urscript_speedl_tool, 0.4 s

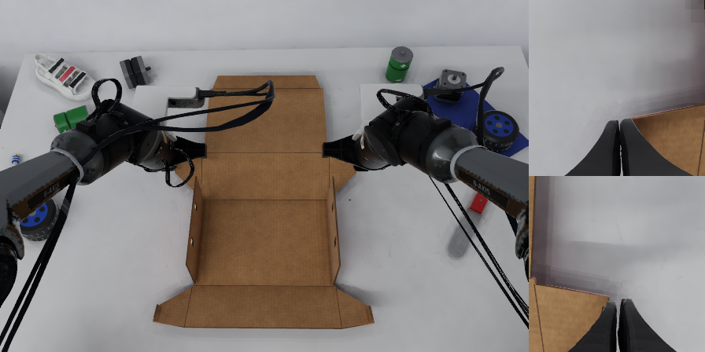R 144 651 400, -1 92 40, 100 2 -1, 0. L -170 655 404, 2 92 39, 100 -2 -1, 0. Camera 706, -2 87 49, 100 2 0

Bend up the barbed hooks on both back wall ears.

speedl(in_tool([-0.004, -0.004, -0.023, 0.00, 0.00, 0.00]), a=5) # right
rq_move(255) # right
speedl(in_tool([-0.002, 0.001, -0.022, 0.00, 0.00, 0.00]), a=5) # left
rq_move(255) # left
